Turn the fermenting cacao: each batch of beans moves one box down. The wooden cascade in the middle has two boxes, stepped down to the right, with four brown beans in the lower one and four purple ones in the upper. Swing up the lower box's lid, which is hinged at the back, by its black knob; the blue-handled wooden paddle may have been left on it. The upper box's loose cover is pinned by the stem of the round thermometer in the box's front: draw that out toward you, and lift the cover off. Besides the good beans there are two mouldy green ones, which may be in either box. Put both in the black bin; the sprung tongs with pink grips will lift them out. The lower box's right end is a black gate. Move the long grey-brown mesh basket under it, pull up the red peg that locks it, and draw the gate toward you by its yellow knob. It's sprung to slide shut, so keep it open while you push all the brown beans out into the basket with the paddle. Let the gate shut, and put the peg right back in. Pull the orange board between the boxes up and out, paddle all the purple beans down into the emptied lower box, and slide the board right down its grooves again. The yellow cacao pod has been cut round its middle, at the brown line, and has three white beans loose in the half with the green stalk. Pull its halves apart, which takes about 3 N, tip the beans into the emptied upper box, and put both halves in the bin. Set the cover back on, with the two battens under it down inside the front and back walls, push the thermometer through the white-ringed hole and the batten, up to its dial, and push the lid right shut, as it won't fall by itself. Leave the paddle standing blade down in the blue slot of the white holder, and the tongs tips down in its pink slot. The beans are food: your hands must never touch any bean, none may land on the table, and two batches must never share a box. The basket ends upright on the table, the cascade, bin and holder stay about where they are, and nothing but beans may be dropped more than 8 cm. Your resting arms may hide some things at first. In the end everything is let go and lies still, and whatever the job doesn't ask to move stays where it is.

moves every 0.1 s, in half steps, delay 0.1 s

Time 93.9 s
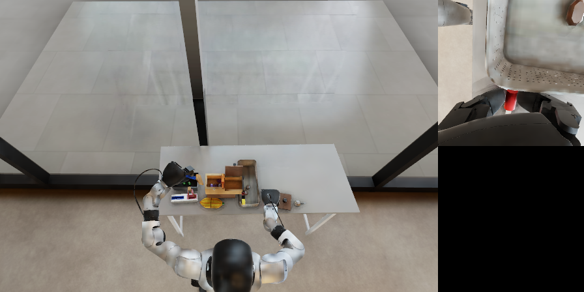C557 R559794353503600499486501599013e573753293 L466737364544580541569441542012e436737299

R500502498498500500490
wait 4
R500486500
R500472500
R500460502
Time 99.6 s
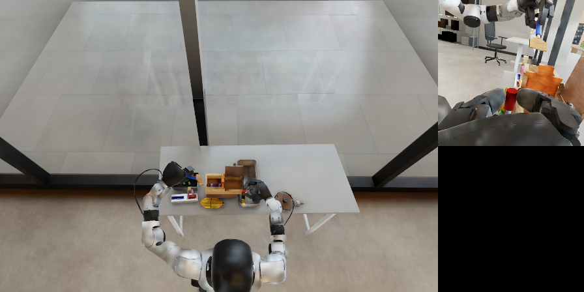C557 R528764355401503487487483598013e560763291 L466737364544580541569441542012e436737299

hold
R498514500
R500528500
R500524500
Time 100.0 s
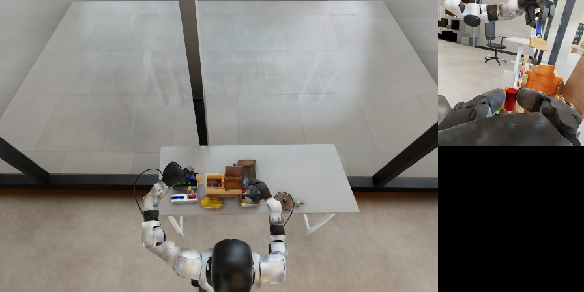C557 R528765355401503487487482598013e560763291 L466737364544580541569441542012e436737299

R500512498
hold
hold
hold
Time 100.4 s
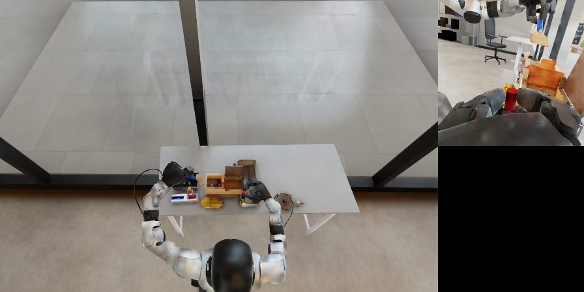C557 R528767355401503487487482598013e559763291 L466737364544580541569441542012e436737299

R500502500498500500521
R500502500498500500521
R500502500498500500516
R500500500500502500512
R500498500500500500509
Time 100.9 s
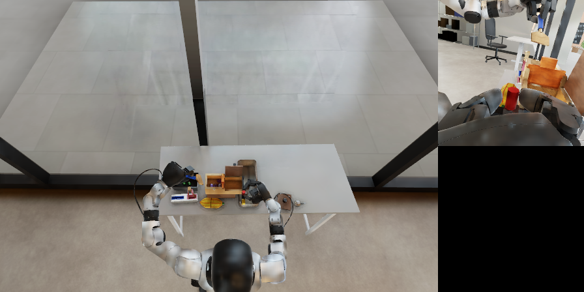C557 R528768355401503487487483598021e559763291 L466737364544580541569441542012e436737299

R500496502502500500507
R500496502502500500506
R500496502502500500506
R500496502502500500506
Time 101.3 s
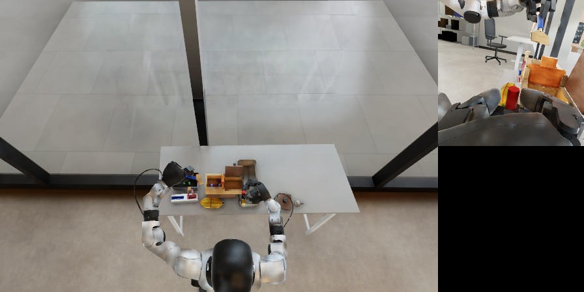C557 R528768355401503487487483598023e560763291 L466737364544580541569441542012e436737299

R512490501500500500506
R526484501500500500505
R536478500500500500505
R538476500500500502505
R510458505524496480505
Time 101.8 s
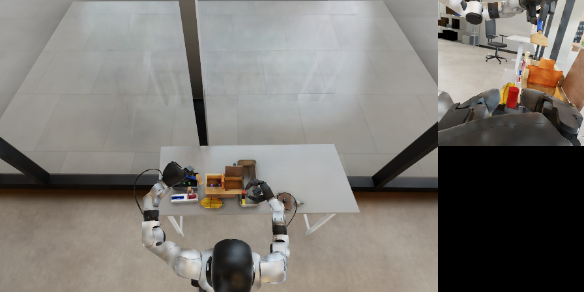C557 R532765355401504487486483598024e562762291 L466737364544580541569441542012e436737299

R483442508548492459505
R465440509564490440505
R461450508567488436505
R461464510567488434506
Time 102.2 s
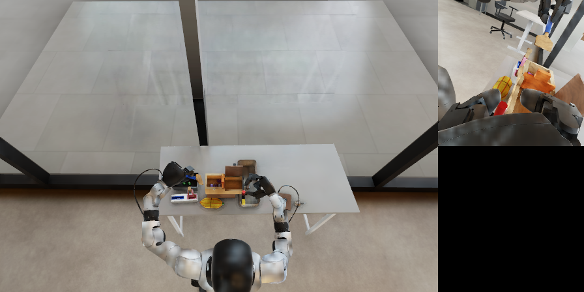C557 R529756357406531487475462589024e564759294 L466737364544580541569441542012e436737299

R461474510567488436506
R463484510567490436506
R463488510567490436506
R463492512569490434506
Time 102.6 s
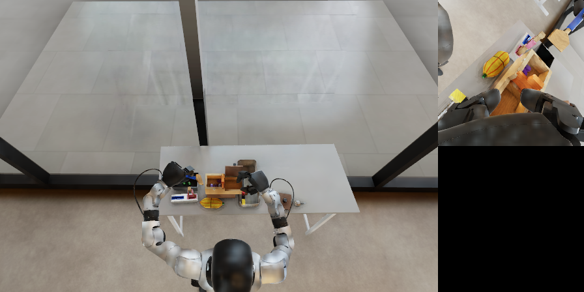C557 R522751359426567501450444566024e565755299 L466737364544580541569441542012e436737299

R465494513569490434506
R465498513567490436506
R467500513567490436505
R466502515567490436506
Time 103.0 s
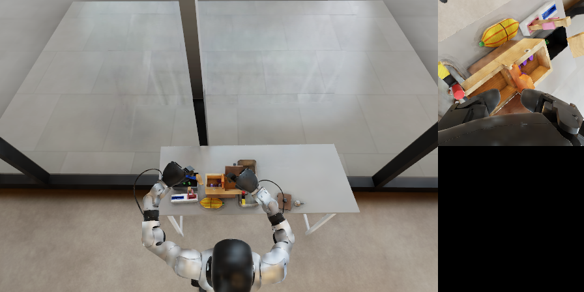C557 R514749361459585532421449533025e565750303 L466737364544580541569441542012e436737299

R468502517569490436506
R468508517569490436506
R468512517569490436505
R466516517568492438505
